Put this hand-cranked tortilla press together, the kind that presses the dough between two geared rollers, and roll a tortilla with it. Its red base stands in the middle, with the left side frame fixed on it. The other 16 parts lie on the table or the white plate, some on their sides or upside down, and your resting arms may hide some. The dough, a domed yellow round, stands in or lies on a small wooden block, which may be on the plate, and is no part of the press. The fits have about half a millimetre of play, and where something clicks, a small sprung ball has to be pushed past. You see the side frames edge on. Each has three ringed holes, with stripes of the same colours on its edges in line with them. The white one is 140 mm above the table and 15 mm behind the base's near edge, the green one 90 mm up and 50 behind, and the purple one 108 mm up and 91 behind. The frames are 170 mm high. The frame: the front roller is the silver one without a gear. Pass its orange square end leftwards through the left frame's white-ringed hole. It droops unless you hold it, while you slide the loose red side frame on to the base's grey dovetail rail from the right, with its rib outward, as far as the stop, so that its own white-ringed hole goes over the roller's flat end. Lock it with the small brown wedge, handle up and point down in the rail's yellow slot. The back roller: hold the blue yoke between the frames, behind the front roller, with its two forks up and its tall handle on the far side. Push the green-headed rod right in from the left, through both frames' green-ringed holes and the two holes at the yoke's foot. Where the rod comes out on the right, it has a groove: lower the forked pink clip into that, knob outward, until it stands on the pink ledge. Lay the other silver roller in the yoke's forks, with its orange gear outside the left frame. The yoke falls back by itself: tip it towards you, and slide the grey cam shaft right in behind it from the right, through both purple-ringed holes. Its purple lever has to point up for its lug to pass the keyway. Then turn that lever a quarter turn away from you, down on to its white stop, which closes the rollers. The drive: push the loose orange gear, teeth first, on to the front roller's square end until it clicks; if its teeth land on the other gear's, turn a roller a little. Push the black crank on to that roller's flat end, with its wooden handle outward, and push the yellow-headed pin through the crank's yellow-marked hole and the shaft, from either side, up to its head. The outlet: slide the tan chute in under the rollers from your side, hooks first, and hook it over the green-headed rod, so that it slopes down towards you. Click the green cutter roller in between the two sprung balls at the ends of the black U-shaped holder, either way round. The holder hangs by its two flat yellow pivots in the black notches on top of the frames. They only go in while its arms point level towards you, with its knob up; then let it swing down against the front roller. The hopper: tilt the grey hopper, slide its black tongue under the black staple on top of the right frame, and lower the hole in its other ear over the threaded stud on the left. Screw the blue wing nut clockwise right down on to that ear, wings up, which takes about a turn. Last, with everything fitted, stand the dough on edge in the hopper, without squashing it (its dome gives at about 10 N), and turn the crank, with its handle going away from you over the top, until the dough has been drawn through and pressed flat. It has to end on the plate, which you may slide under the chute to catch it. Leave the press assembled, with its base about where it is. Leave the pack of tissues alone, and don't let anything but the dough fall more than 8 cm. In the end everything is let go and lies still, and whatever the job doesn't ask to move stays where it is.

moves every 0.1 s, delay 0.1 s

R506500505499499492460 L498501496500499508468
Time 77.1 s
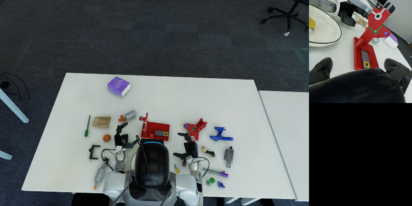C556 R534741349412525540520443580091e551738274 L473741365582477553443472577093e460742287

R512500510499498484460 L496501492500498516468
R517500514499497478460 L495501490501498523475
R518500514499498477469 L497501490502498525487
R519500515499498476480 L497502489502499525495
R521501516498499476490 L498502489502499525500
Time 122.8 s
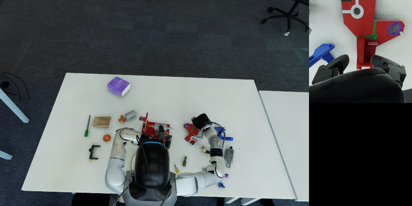C556 R572743378531591527432501573041e572715306 L512727365512477597505597523036e470694338

L493501500
L496501499
L497502499e498491500
L496502500e498490500
L495504498
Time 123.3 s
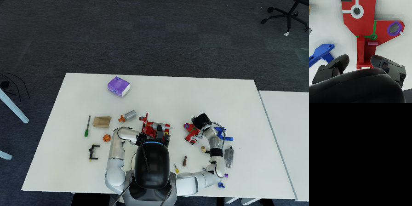C556 R572743378531591527432501573041e572715306 L510726365512476596506597523036e468693339

L494506499
L495505499
L495504500
L495503501
L495502501
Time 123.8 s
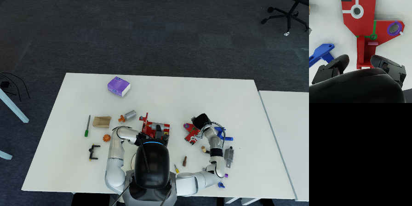C556 R572743378531591527432501573041e572715306 L508727365512477597506597522036e467691339

L495502501e498492500
L496502500e500491500
L497503499
L497502500
L497502500
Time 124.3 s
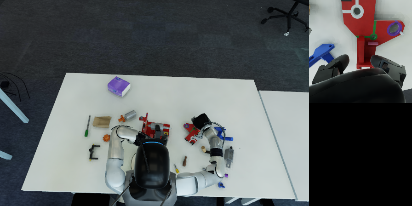C556 R572743378531591527432501573041e572715306 L508727365512477596506597523036e467689339

L498502500
L498502500
L498502500
L498502500
L498502500
L498502500
L498502500
L499502500
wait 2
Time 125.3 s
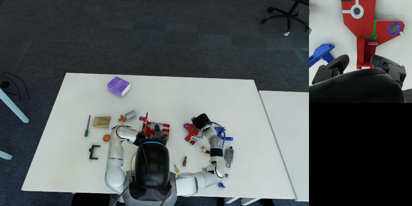C556 R572743378531591527432501573041e572715306 L507727366512477597506597522035e466689339

hold
L497501499
L495501500
L493500501
L493500501500501501490
L494500501
L496499501
L497499500
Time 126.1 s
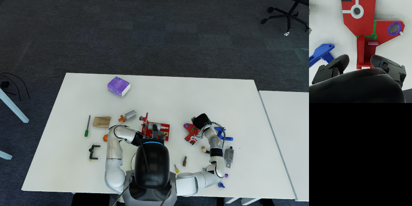C556 R572743378531591527432501573041e572715306 L504727366512478597504598521035e464688339

L497500500e499494499
L497500500e500493499
L496501501
L495502501
L495501502
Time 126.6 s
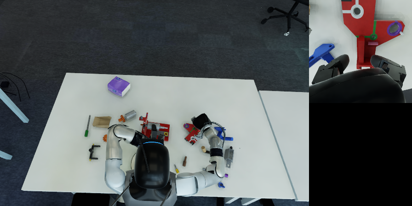C556 R572743378531591527432501573041e572715306 L502727366512478597505597522035e463686338

L496500502
L496500502
L497500501
L498501500
Le503495499
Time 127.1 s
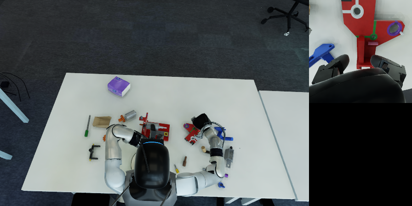C556 R572743378531591527432501573041e572715306 L502727366513478597505598521035e462686338

Le503495499
hold
hold
hold
hold
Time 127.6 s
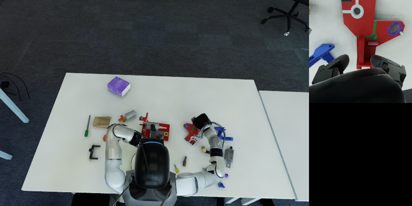C556 R572743378531591527432501573041e572715306 L502727366513477597506597522035e463685338

R502507501
R504513502
R505517503
R504514502
R503513502
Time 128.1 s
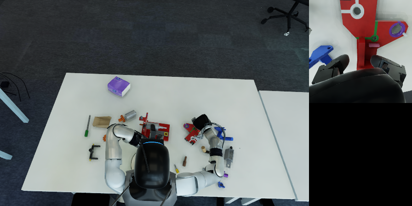C556 R574747378531591527432501574041e571716307 L502727366513477596506597522035e463685338

R502511502
R500510502
R501509501
R500509501
R501509501
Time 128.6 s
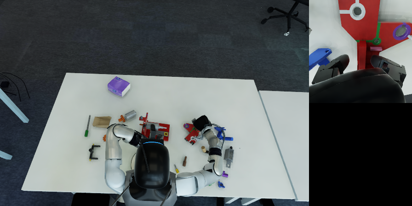C556 R575751379531591527432501574041e570717308 L502727366513477596506597522035e463685338

R500507501
R499504501
R498502500
R498502500
R498502500
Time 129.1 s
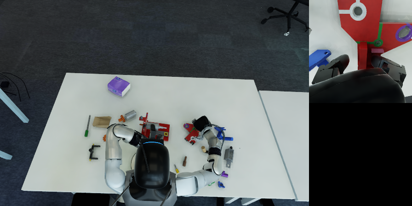C556 R575752379531591527432501574041e570717308 L502727366513477596506597522035e463685338

R498502500
R498502500
R498502500
R498502500
R498502500
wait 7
R500501500500500499461
R500501500500500499461
R501500499500500499473
R502499499500500500493
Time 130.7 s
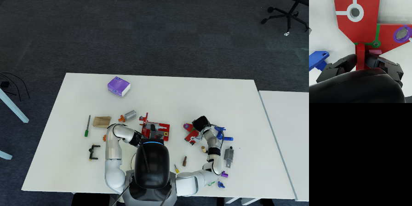C556 R574753379531591527432501573011e570717308 L502727366513477596506597522035e463685338

R501499500500500500493
R502499499500500500493
R502494499
R501489499
R502478500
R502469501
R502461503
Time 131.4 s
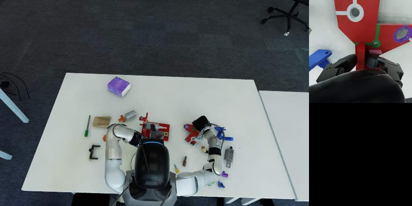C556 R575749378532592524432505573011e571716308 L502727366513477596506597522035e463685338

R500459503503501501493
R500469503503501501493
R500481502
R500489502
R501490503503500501493
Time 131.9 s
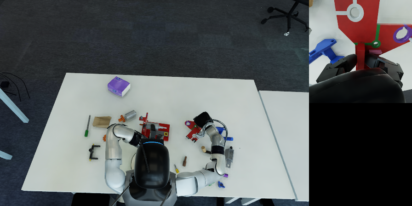C556 R574741379532592524432504573011e572713308 L502727366513477596506597522035e463685338

R502491503503500501493
R502491503503501501493
R503492502
R503492502
R503492502
R503492502
R502492502
R502492502
R502492502
R502492502
R502492502
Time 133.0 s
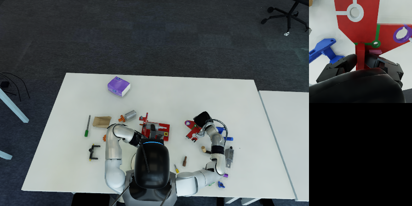C556 R574740379532591525432504573011e572713308 L501727366513477597506597522035e463685338

R502494501
R502494501
R502494501
R502495501
R502495501
R502495501
R502495501
R502495501
R501496501
R500497501
